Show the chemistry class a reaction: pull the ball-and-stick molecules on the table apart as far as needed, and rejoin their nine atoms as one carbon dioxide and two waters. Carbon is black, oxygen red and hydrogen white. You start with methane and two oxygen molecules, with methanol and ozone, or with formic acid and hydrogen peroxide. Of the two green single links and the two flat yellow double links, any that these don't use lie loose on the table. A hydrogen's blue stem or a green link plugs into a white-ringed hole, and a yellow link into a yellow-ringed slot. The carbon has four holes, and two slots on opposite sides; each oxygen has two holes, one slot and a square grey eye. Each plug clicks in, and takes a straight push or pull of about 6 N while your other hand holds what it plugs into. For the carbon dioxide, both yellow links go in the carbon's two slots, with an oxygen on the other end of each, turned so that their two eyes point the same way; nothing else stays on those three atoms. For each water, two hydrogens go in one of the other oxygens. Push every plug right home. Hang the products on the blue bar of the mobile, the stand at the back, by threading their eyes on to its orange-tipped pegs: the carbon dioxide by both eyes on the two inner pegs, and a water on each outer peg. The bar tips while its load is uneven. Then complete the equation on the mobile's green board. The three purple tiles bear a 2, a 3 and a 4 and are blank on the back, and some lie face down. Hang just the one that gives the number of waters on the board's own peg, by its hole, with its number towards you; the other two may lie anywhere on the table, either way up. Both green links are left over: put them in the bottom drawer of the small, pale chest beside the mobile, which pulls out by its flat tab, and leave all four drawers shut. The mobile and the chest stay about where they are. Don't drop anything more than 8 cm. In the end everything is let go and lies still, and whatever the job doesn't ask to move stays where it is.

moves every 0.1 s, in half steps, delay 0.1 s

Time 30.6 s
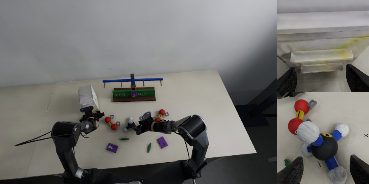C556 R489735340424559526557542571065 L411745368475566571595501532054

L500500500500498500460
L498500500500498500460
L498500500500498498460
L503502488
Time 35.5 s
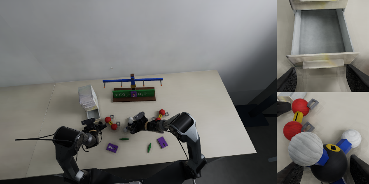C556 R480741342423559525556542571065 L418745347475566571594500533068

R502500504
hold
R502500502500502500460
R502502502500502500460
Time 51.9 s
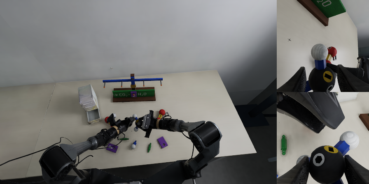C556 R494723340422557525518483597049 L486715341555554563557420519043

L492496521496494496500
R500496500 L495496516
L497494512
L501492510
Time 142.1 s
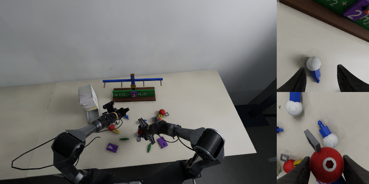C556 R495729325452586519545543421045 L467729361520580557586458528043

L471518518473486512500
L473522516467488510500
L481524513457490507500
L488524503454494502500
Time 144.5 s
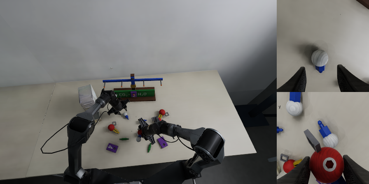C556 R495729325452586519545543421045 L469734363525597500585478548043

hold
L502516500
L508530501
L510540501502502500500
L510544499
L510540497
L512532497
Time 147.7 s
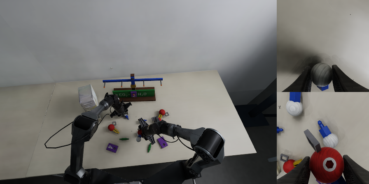C556 R495729325452586519545543421045 L471745363524597501586478547029

R498496504504496500490 L494450500504504498490
R495492508510492499490 L488426499506506496490
R491484517522482498490 L476412498514514495490
R486476527532474496490 L464410499518520495490
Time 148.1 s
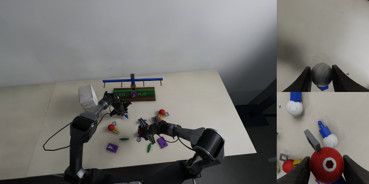C556 R496730325453586520549544424045 L470736363525597503587476544029

R479468537538470497490 L456418495520524496490
R475462540542468499490 L457426487520526496490
R471458542544466499490 L463434481520528496490
R469456544546466500490 L472440478520530496490
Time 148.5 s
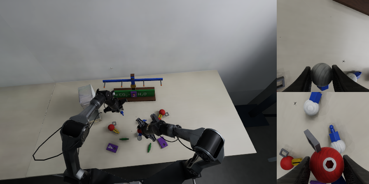C556 R495728328453584526561552440045 L464726363527596510591471531029

R467456542544466499490 L478444476520532496490
R469458542544464499490 L482448477520532496490
R469462540544464497490 L488454475520534498490
R473468540544464495490 L492458475520534498490
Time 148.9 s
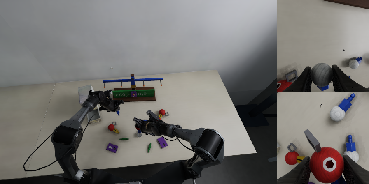C556 R493725333450580533572560465045 L460718359530594515594468511029

R475474538542464495490 L496460478520534498490
R477476536541464493490 L498460480520534496490
R479480535541464493490 L499458486522534496490
R483482533541464493490 L499456488525534494490
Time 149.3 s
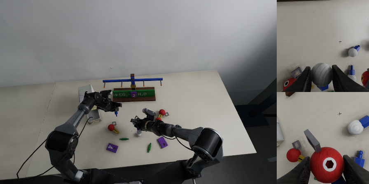C556 R490724337447575538579560492045 L459712356534592519594468488029

R486484531539464493490 L499452492527532494490
R490488525537462493490 L496450494527530494490
R493490517535462493490 L496444498529528494490
R491490511533462494490 L494442500531528494490
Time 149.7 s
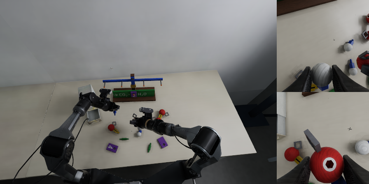C556 R489723342443571542582554521045 L458706355539589524589469467029

R489488507535460495490 L494440500533526494490
R488488505533460494490 L494440498533526494490
R486486499533458494490 L496442496533524494490
R484486495532458496490 L498444496533524494490
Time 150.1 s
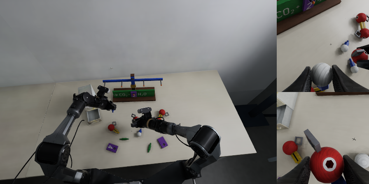C556 R489723343437567540577545546045 L456698355545583532582475449029

R483486489532458498490 L507450492531526494490
R481486487530456498490 L513456491529526494490
R479486484530456500490 L521466484527528494490
R477488480528456500490 L530476480525530494490
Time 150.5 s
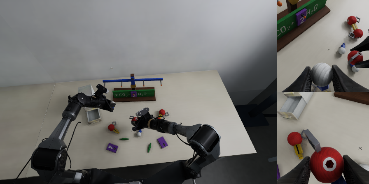C556 R487722342431563535565533569045 L457691354552577537573483434029

R476490476528454500490 L540488473520532496490
R476492474526454502490 L548496470516534495490
R476494470526454502490 L561508461514536495490
R476496470524454504490 L570518455510538495490
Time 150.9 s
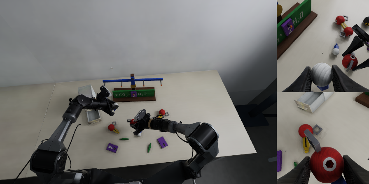C556 R484722338424560525546522586045 L463691351559573534559489420029

R482494479518466503490 L551514466506528494490
R483494481514470505490 L549518468504526494490
R481492481514470505490 L553528462502526494490
R481490483513470507490 L555532458500528496490
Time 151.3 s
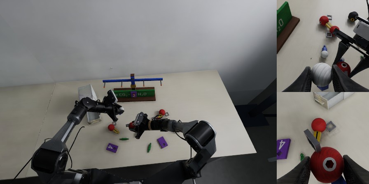C556 R483724334421559514528514595045 L471694345566571526544492411029

R479490482515468507490 L556536452498528496490
R481490483513470507490 L552534454498526496490
R483490485513472507490 L548534456498524494490
R485488487511478509490 L541528463498520494490
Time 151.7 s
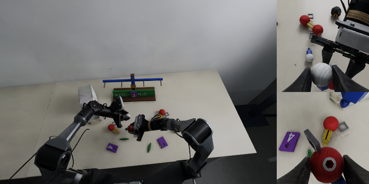C556 R481725330419559504512509599045 L479700337570570514528491405029

R487488491509482509490 L530524470498514496490
R488486495507486509490 L522520476498510496490
R490486497506488506490 L517518481498508496490
R490486499506490506490 L515518485498506496490
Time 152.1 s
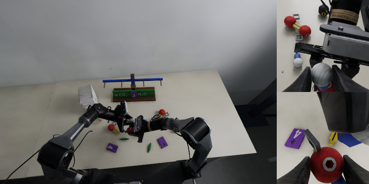C556 R480726328418558498501506600045 L484704331571570506518490402029

R492486499504490506490 L513514487498506496490
R492486501504492506490 L511512487
R492486501503494508490 L509510491500502498490
R492486503503496508490 L505512492
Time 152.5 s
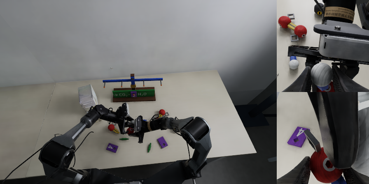C556 R480726327418558495498505600045 L485706330572570505516490402029

R492484503504496506490 L502514494
R492484505502498506490 L500510496
R491484507502500506490 L502506498
R494486506
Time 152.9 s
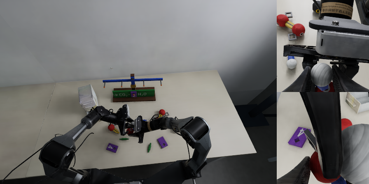C556 R479726327418557495496503600045 L485708329571570504515491402029

R496492504
R498494502
R498496502
hold
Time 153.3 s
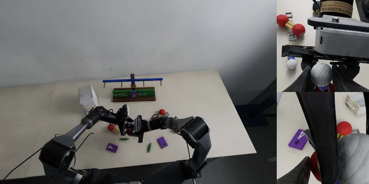C556 R479725327417556494496503600045 L486708329572570505515491402029

hold
hold
hold
hold
